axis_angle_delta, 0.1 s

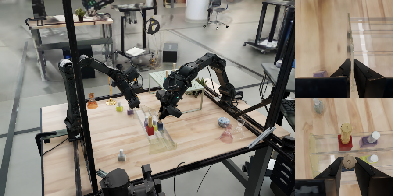R -170 66 155, 8 56 -83, 99 -14 0, 17. L 68 98 84, -5 -49 -87, -100 8 1, 4. Camera -1062 483 789, 82 -32 -48, -37 -93 0

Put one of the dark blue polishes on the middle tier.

right position: 0.0 0.2 -0.2; rotation: 0.38 0.89 -0.26 0.7; gripper: 0.0
left position: 0.0 0.0 0.0; gripper: 0.0
